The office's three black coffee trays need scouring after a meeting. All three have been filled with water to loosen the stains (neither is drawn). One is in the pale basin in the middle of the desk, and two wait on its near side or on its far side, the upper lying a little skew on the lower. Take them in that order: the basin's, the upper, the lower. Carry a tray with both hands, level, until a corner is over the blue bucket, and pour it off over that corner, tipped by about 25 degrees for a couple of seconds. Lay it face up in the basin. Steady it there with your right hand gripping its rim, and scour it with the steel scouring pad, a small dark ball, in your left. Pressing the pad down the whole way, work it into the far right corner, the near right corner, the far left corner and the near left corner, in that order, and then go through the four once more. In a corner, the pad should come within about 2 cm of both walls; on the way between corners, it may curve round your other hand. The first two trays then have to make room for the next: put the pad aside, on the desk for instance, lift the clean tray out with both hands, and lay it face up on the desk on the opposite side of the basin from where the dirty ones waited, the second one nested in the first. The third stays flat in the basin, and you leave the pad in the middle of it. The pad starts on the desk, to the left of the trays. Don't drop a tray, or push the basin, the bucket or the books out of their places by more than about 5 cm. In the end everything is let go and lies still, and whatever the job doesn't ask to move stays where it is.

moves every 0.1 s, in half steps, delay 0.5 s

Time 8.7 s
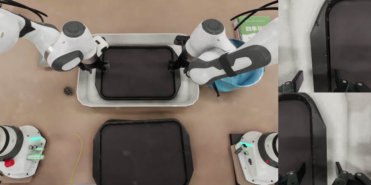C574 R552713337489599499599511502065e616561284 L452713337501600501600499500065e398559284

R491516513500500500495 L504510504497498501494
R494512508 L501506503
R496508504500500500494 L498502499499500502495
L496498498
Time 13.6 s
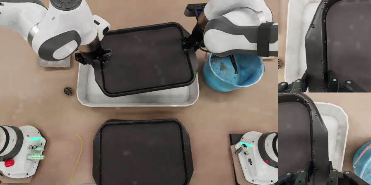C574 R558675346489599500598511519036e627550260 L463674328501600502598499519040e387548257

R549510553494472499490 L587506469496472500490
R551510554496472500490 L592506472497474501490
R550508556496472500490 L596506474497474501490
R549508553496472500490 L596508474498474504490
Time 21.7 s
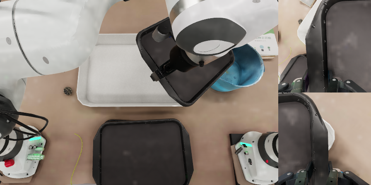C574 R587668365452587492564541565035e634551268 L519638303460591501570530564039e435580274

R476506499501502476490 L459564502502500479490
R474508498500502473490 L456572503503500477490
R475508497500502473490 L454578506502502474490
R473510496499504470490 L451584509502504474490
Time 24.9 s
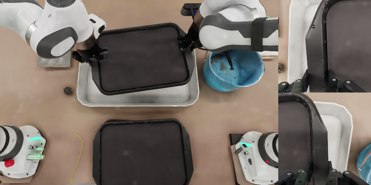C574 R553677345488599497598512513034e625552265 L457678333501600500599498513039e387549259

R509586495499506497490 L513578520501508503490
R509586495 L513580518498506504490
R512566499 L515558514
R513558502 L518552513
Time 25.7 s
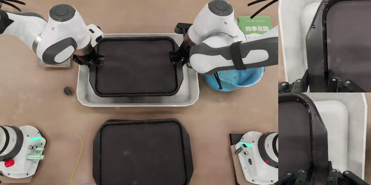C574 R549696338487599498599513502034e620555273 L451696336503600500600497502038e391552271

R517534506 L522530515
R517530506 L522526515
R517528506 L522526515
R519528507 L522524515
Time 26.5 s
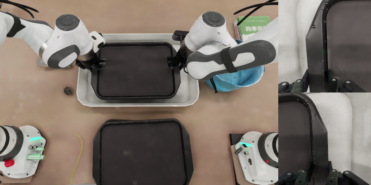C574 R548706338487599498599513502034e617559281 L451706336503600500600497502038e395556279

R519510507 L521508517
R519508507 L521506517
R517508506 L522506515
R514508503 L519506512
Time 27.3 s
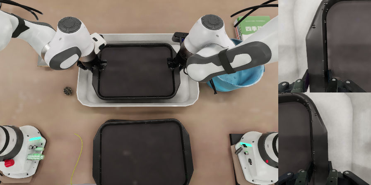C574 R549709339487599499599513502034e616560283 L452709337503600500600497502038e396557282

R494494495 L499496497
R496494496 L499498497
R496494498
R496492498
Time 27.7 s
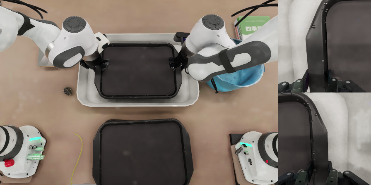C574 R551711339489599498599511501035e616561284 L454710339502600501600498501038e398558283

R496492498
R496492498
R496492498
R498492499
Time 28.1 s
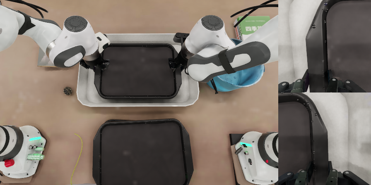C574 R551711339489599498599511501035e616561284 L453710338500600500600500501038e398558283

R498494499
R496494498
R496502498 L500504500
R496512498502500501490 L498510499
R496518498 L498516499
R496524498 L498520499
R497528501 L500524500
R498532504 L501526503
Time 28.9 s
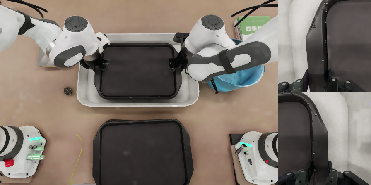C574 R551710339489599498599511501035e616561283 L453710338500600500600500501038e398558283

R498536504 L501528503
R499538506 L502528505
R501534507 L503526508504500497532
R500530509 L503522508504500496532
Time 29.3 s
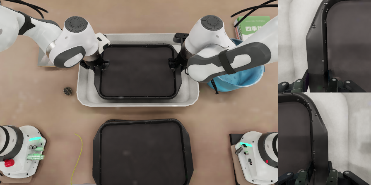C574 R551710338489599498599511501035e616561283 L453710338500600500600500501038e398558283

R500526509 L503518508504500496532
R502524510 L504514511503500495526
R505526512 L502514510503500495516
R507526512 L501514512503502495507
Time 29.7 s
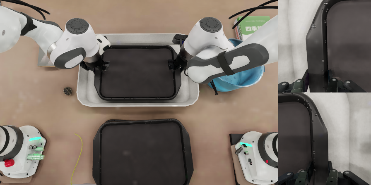C574 R551712337490599498599510501035e615561284 L453712337499600499600501501038e399559284

R508524511 L498514508
R509522509 L498510504
R510516507 L497506501
R508510506
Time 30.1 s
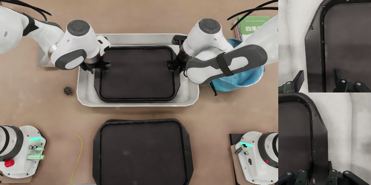C574 R550713337489599498599511502034e615562284 L453713337499600500600501502067e400560285

R507504504
R507504504 L497496501
R506504501 L496496500
R504504500 L498496499
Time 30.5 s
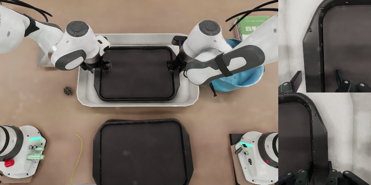C574 R550715338488599499599512502034e614563286 L454714338501600501600499502070e400560286

R505504498 L498496499
R505504498 L499496497
R505504498 L499496497
R505504498 L499496497
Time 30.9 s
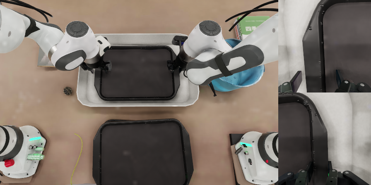C574 R550715339488599500599512501034e614563286 L454715338501600501600499501070e400561286

R505504498 L499496497
R505504498 L499496497
R505504498 L500496496
R505504498 L500498496
R505504498 L499498497
R505504498
R505504498
R505504498 L498474499499498502492
R505504498 L499450497499498502492
R505504498 L491412491497494501493
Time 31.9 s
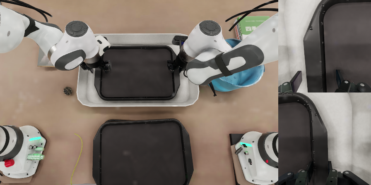C574 R550715339488599500599512501034e614563286 L453715338501600501600499501070e400560286

R505504498 L481382484496490500500
R505504498 L458390468492476498500
R505504498 L436410453487466498500
R505504498 L441444453489470499500
R505504498 L435472446487466498500
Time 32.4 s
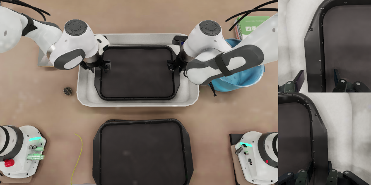C574 R550715339488599500599512501034e614563286 L454712339502600501600498501062e398559284

R505504498 L435490441487460496500
R505504498 L430496434483454494500
R504504497 L426496434483450494500
R504504497 L423492435485448495500
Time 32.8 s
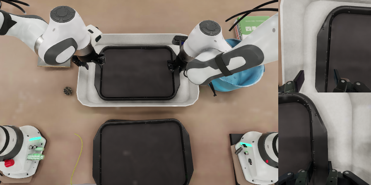C574 R550715339488599500599512501034e614563286 L449697336503600499599497513062e392552272

R504504497 L424488438485446495500
R504504497 L425486436485444495500
R504504497 L430486439486448493500
R504504497 L452486452487460494500
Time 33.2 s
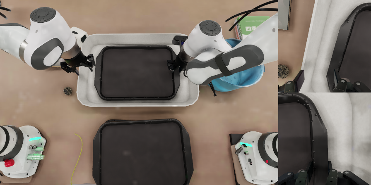C574 R550715339488599500599512501034e614563286 L441696330506600495595496529062e387550265

R504504497 L462490459489466495500
R504504497 L473494464489470495500
R504504497 L478498469489472495500
R504504497 L486498475491476496500
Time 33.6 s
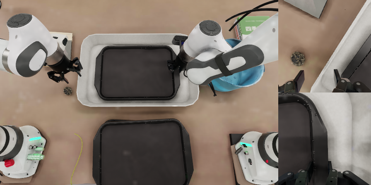C574 R550715339488599500599512501034e614563286 L426697321511599489583496556062e382548255

R504504497 L494504481493482496500
R504504497 L502506487494488495500
R504504497 L505510494496490496500
R504504497 L508512497496492496500
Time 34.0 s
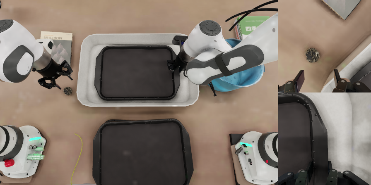C574 R550715339488599500599512501034e614563286 L418697315515598488572497569062e379547248

R504504497 L508516502497494496500
R504504497 L509520504497494496500
R504504497 L509520504
R504504497 L511518505
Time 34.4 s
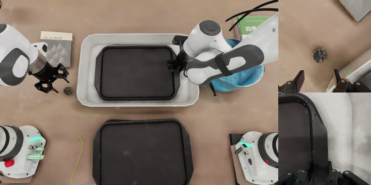C574 R550715339488599500599512501034e614563286 L415698311517598486567499575062e378547247

R504504497 L513512506
R504504497 L513508509
R504504497 L515506510
R504504497 L515506510
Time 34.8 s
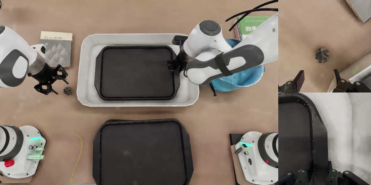C574 R550715339488599500599512501034e614563286 L414700310518597486564499577062e378547248

R504504497 L515506510
R504504497 L514506507
R504504497 L513504509
R504504497 L512502508
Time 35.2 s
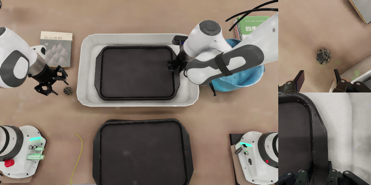C574 R550715339488599500599512501034e614563286 L414701310518597486563500577062e378547249

R504504497 L508500506
R504504497 L503498504
R504504497
R504504497
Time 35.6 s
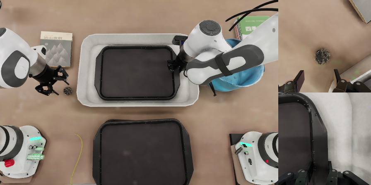C574 R550715339488599500599512501034e614563286 L415702310519597486563499577062e379547250

R504504497
R504504497
R504504497
R504504497
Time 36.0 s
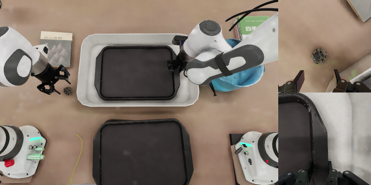C574 R550715339488599500599512501034e614563286 L416702311519597485563499577062e379547252

R504504497
R504504497
R504504497
R504504497
R504504497
R504504497
R504504497 L497498496
R504504497 L497500496
R504504497 L498500495
R504504497 L497500496
R504504497
R504504497
R504504497
R504504497
R504504497 L499520497
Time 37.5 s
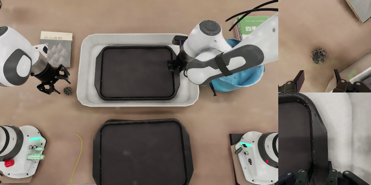C574 R550715339488599500599512501034e614563286 L416702311519597486563499577062e379547252

R504504497 L498538495
R504504497 L499540497
R504504497 L500548500
R504504497 L502552505
R504504497 L504552506
R504504497 L505546509
R504504497 L505540512
R504504497 L508536515
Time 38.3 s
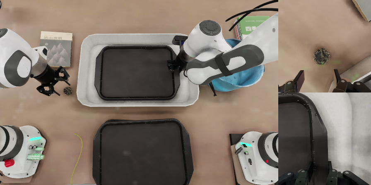C574 R550715339488599500599512501034e614563286 L415704310520597484563499577062e380547254

R504504497 L510532516
R504504497 L510532516
R504504497 L511534514
R504504497 L511530514
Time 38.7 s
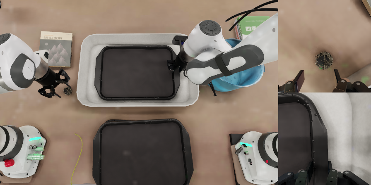C574 R550715339488599500599512501034e614563286 L414709308520597484563500577062e382548260

R504504497 L509526513
R504504497 L509522513
R504504497 L509518513
R504504497 L509518513505500503494
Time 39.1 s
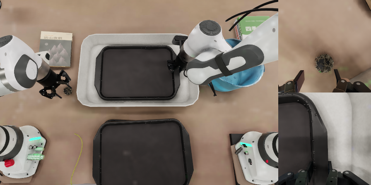C574 R550715339488599500599512501034e614563286 L414711309520597484563499577062e384549263

R504504497 L509516513505500503494
R504504497 L508516511503500504493
R504504497 L505512507
R504504497 L502508505
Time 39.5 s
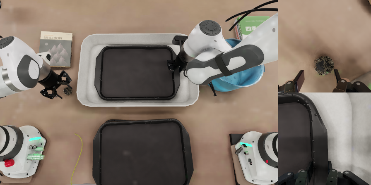C574 R550715339488599500599512501034e614563286 L414713309520597484563500577062e385549265

R504504497 L501504503
R504504497
R504504497
R504504497 L500496500500500500460
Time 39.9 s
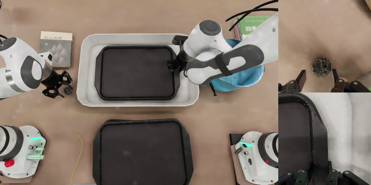C574 R550715339488599500599512501034e614563286 L415714310520597486564499577056e386550267

R504504497 L498496499500500500460
R504504497 L498496499500500500460
R504504497 L498496499500500500460
R504504497 L498496499500500500468
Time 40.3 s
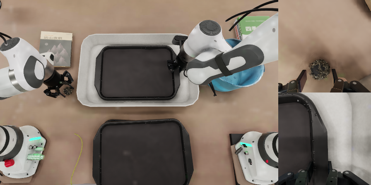C574 R550715339488599500599512501034e614563286 L415715310519597485564499577054e388551270

R504504497 L498496499500500500469
R504504497 L498496499501500498469
R504504497 L498496499501500498469
R504504497 L499496497
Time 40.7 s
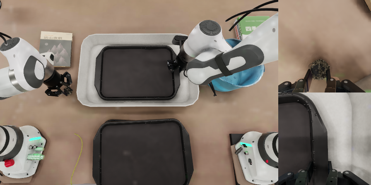C574 R550715339488599500599512501034e614563286 L415715311519597485564499577031e388551270

R504504497 L499496497
R504504497 L499498497
R504504497 L497498496
R504504497 L498500495
R504504497 L498500495
R504504497
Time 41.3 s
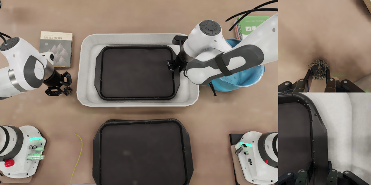C574 R550715339488599500599512501034e614563286 L416715311519597486564499577031e388551270

R504504497
R504504497
R504504497
R504504497
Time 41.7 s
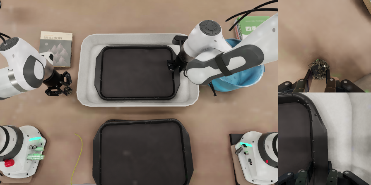C574 R550715339488599500599512501034e614563286 L415715311519597486563499578031e387551269

R504504497
R504504497 L500476500
R504504497 L500452500
R504504497 L510414503
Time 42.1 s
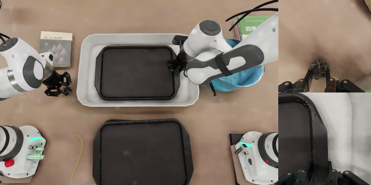C574 R550715339488599500599512501034e614563286 L415715310519597486564499577031e387550269

R504504497 L514384507499494502490
R504504497 L543380521500488500490
R504504497 L567386531500482500490
R504504497 L582422536500482500490
R504504497 L590456540497482501490
R504504497 L591484543496482503490
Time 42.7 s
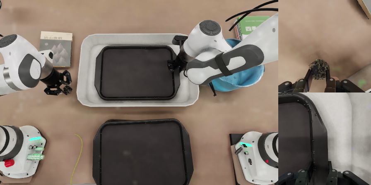C574 R550715339488599500599512501034e614563286 L417709311520597485565499576031e384549263

R504504497 L569500532495486502490
R504504497 L574510535493486501490
R504504497 L582514541493486501490
R504504497 L595514547494482499490
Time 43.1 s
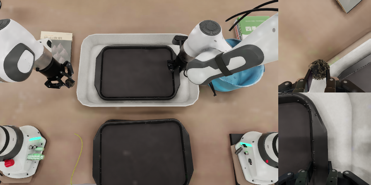C574 R550715339488599500599512501034e614563286 L427693315523597488559496581031e378547248

R504504497 L582516543496486500490
R504504497 L584518546496484500490
R504504497 L587520550498482499490
R504504497 L598518555498480499490
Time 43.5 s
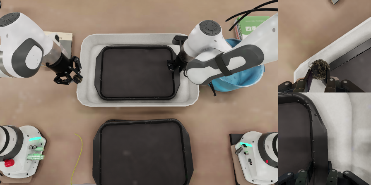C574 R550715339488599500599512501034e614563286 L437690318524596489554496584031e381547250

R504504497 L580520546498484499490
R504504497 L583520548498486499490
R504504497 L586522552498484499490
R504504496 L597520557500482500490
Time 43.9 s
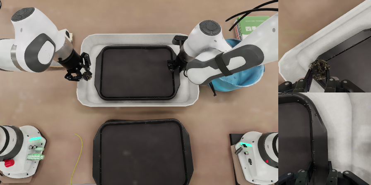C574 R550715339488599500599512501034e614563286 L447690322526596488549497587031e385548257

R504504496 L578522550499486502490
R504504497 L580524551499486502490
R504504497 L583524554499484502490
R504504496 L593524560500482500490
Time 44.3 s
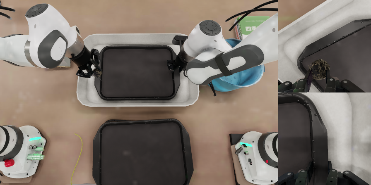C574 R550715339488599500599512501034e614563286 L458690326528595489543497590031e389550263

R504504496 L577524552502486501490
R504504497 L579526552502484501490
R504504496 L582526556502484501490
R504504496 L591526563500482500490
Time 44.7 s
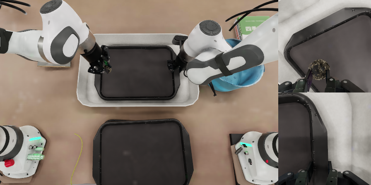C574 R550715339488599500599512501034e614563286 L469689331530595490537498593031e393552269

R504504496 L573526556499486502490
R504504496 L575528560501484503490
R504504496 L579530561501484503490
R504504496 L589528564501482503490
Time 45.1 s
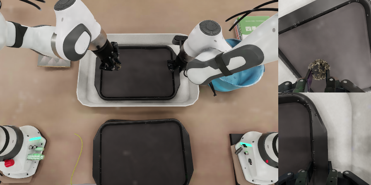C574 R550715339488599500599512501034e614563286 L479689334531595491532498595031e396554274

R504504496 L573530556501484503490
R504504496 L574532557501484503490
R504504496 L575532560501484503490
R504504496 L586530565501482503490
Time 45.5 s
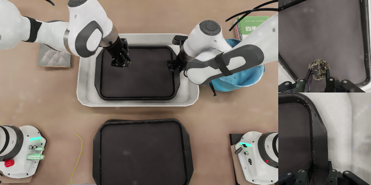C574 R550715339488599500599512501034e614563286 L491689339533594493526498597031e402558280

R504504496 L568530556501486503490
R504504496 L572534558501486503490
R504504496 L574536559498484504490
R504504496 L583534563498482504490
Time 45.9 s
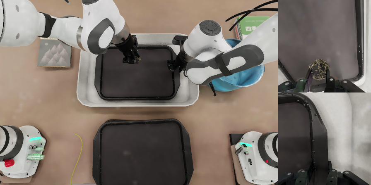C574 R550715339488599500599512501034e614563286 L503689344535594495519498598031e407562283

R504504496 L565534554500486504490
R504504496 L566548555499486506490
R504504496 L568560556499486506490
R504504496 L575568560499484506490
